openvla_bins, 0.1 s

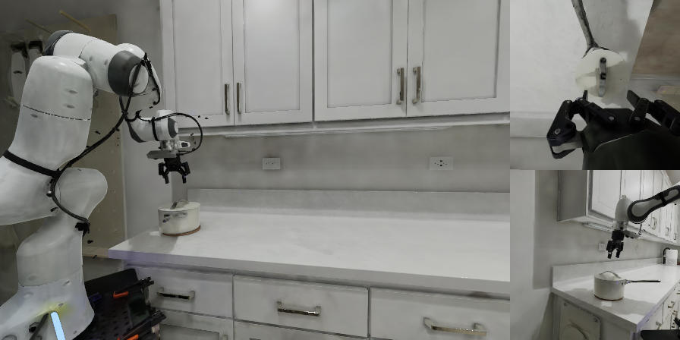R -389 66 1041, 6 97 23, -98 2 17, 87. Camera 356, -2 -100 -5

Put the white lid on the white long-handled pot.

done
